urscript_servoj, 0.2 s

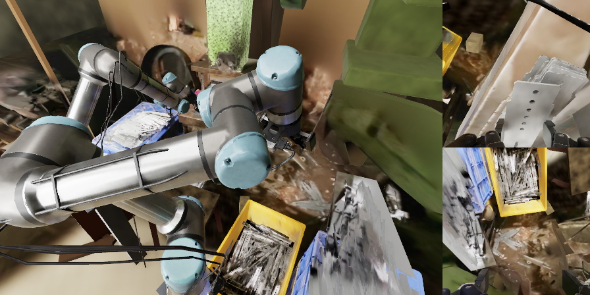R joints 44 -126 111 -95 -70 -42, 378 -371 413, 48 0 -88, 0 100 0, 87. L joints 90 -48 95 -169 -116 37, 763 315 45, 48 -44 -76, 70 71 3, 50. Camera -107 -520 831, 57 46 -68, 63 -78 0
servoj([0.7687, -2.1990, 1.9342, -1.6653, -1.2168, -0.7398]) # right
rq_move(0) # right
servoj([1.5659, -0.8366, 1.6593, -2.9545, -2.0197, 0.6474]) # left
rq_move(109) # left

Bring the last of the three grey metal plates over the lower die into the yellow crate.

servoj([1.5681, -0.8117, 1.6458, -2.9646, -2.0211, 0.6495]) # left
rq_move(127) # left
